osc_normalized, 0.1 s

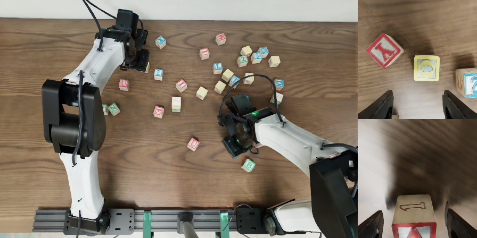R 229 -173 22, -2 -3 -100, 49 -87 2, 54. L 515 162 73, 34 -8 -93, -22 -97 1, 44. Camera 62 34 787, 32 -2 -95, 0 -100 2

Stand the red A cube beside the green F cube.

[0.003, 0.002, 0.009, -0.040, 0.079, -0.003, -0.35, 0.000, 0.003, 0.000, 0.000, 0.000, 0.000, 0.10]
